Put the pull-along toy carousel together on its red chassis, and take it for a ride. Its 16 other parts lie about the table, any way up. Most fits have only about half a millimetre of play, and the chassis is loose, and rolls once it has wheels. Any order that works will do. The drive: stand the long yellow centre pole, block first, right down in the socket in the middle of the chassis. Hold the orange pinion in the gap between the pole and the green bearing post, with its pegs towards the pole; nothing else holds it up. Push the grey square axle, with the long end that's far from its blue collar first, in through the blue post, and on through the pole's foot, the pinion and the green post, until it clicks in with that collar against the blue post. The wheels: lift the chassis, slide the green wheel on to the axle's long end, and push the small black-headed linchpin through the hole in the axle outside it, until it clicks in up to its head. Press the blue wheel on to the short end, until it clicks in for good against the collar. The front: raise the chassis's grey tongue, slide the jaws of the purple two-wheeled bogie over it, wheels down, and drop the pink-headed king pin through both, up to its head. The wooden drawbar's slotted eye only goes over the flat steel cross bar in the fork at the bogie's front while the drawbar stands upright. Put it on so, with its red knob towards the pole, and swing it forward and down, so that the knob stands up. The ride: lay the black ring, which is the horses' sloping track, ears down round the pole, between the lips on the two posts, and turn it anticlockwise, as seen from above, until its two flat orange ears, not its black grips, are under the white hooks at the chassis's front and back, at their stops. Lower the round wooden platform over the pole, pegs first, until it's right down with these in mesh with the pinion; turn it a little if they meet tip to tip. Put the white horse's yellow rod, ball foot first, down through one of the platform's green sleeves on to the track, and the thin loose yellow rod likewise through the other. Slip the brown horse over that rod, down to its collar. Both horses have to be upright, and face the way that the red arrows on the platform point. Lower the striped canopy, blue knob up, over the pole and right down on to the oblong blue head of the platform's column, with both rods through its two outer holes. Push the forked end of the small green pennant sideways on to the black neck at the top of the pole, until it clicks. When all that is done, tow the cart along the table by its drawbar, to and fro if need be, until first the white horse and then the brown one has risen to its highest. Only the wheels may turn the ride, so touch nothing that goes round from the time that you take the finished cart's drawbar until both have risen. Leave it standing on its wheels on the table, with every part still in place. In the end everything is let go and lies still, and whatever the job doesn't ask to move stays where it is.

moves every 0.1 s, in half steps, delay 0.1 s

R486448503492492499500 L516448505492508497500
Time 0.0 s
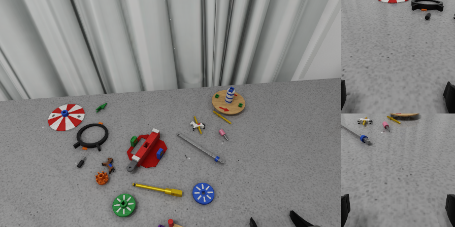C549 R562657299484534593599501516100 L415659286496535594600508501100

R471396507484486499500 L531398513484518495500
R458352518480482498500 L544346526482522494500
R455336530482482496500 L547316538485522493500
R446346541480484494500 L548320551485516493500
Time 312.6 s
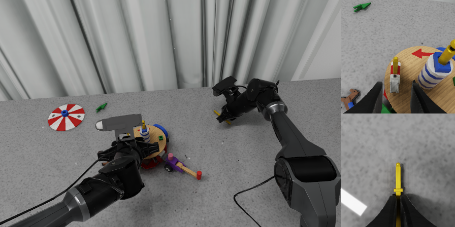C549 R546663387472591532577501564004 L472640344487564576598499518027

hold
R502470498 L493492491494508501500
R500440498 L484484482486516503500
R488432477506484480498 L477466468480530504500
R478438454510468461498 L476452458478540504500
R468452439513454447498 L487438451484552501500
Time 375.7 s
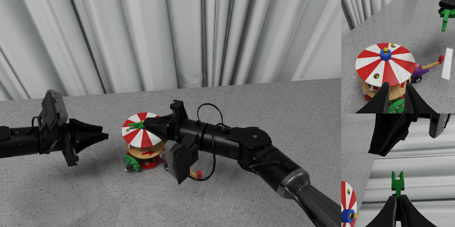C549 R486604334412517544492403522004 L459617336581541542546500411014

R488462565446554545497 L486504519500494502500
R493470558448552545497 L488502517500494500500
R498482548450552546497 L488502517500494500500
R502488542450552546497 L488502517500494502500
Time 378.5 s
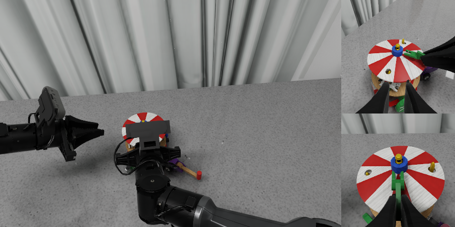C549 R484630339481550584598507518004 L456618339579543545550500413014

R507466511515498493497
R503474508513498495497
R502484504508498497497
R502490502
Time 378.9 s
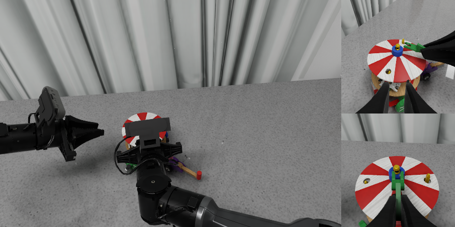C549 R485626341482545587598503519004 L456618339579543545550500413014

R500496502
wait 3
R500508502
R497514506
R497518506500500498497
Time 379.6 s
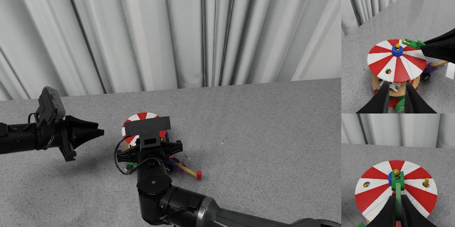C549 R485625341482544588598502520004 L456618339579543545550500413014

R495520508
R495526510502498500497
R495526510
R497520510
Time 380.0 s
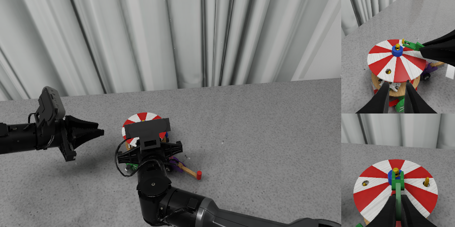C549 R485627341481543588598501520004 L456618339579543545550500413014

R497514508
R499512506
R500512504
R500512504
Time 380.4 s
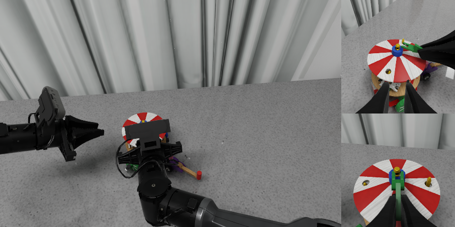C549 R485628342480542589598501521004 L456618339579543545550500413014

R500510504
R500506502
hold
hold
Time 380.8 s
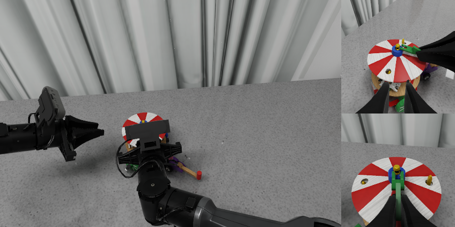C549 R484629342481543588598501521004 L456618339579543545550500413014

hold
R500506500
R498510502
R498508502
R498504502
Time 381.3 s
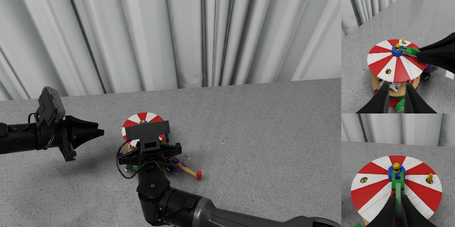C549 R484630342481543588598502520004 L456618339579543545550500413014

R500502504
R499500506
R497500508
R497500510
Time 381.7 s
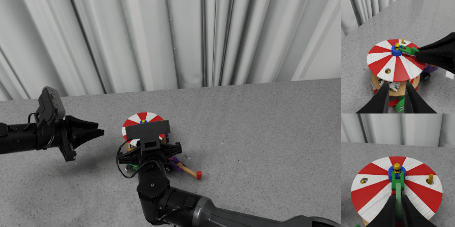C549 R484630343481542588598502520004 L456618339579543545550500413014

R497496512490500497497
R497492514482500494497
R497492510480500496497
R499494510486500497497
